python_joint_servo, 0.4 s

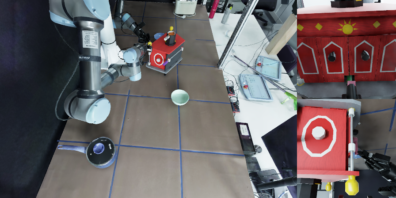R joints 26 -89 115 -6 98 194, 328 -146 294, 26 88 -39, -96 28 0, 39. L joints -2 -106 -101 -155 -44 -31, 336 88 135, 72 -49 -48, -58 -81 -5, 17. Camera 404 -1125 1024, -3 57 -82, 100 7 1
right.servo_j([0.450, -1.553, 2.008, -0.113, 1.719, 3.394])
right.gripper.move(0.039)
left.servo_j([-0.038, -1.853, -1.758, -2.711, -0.772, -0.548])
left.gripper.move(0.017)

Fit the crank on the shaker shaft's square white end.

left.servo_j([-0.051, -1.867, -1.745, -2.710, -0.785, -0.549])
left.gripper.move(0.000)
